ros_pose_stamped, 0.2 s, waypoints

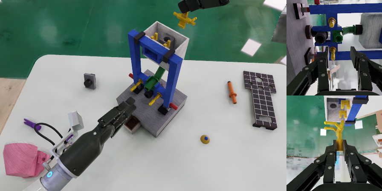R 557 -75 439, 44 59 -67, -80 60 1, 12. L 472 52 172, 76 -65 0, -1 -1 100, 40. Camera 238 -3 651, 49 4 -87, 2 -100 -3
right_pose: {position: {x: 0.5570, y: -0.0751, z: 0.4392}, orientation: {x: -0.406, y: 0.820, z: 0.183, w: 0.360}}
right_gripper: {position: 0.0120}
left_pose: {position: {x: 0.4720, y: 0.0519, z: 0.1722}, orientation: {x: 0.642, y: 0.294, z: 0.301, w: 0.641}}
left_gripper: {position: 0.0398}

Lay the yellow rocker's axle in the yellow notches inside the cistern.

right_pose: {position: {x: 0.5622, y: -0.0368, z: 0.4245}, orientation: {x: -0.418, y: 0.808, z: 0.185, w: 0.371}}
right_gripper: {position: 0.0000}
left_pose: {position: {x: 0.4726, y: 0.0518, z: 0.1728}, orientation: {x: 0.643, y: 0.291, z: 0.307, w: 0.638}}
left_gripper: {position: 0.0397}
